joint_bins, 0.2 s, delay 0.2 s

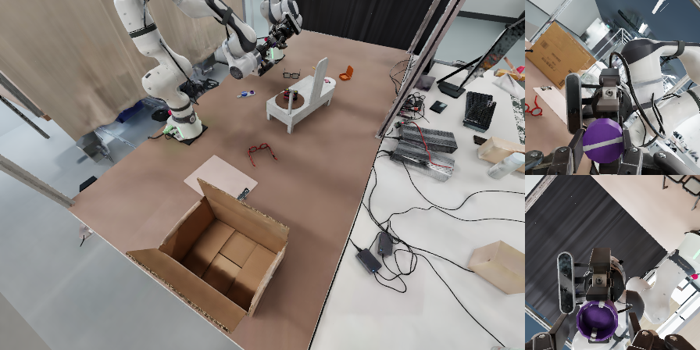R joints -2 -16 52 -153 137 109 -11, 244 3 351, -2 100 0, -71 -1 -70, 63. L joints -30 -13 -20 -155 -136 117 106, 247 17 348, 2 -100 0, -70 -2 72, 40. Camera 853 -1111 864, -31 50 -81, 86 51 -2

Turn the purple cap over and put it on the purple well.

128 128 128 128 128 128 128 180 128 129 128 129 128 128 129 0
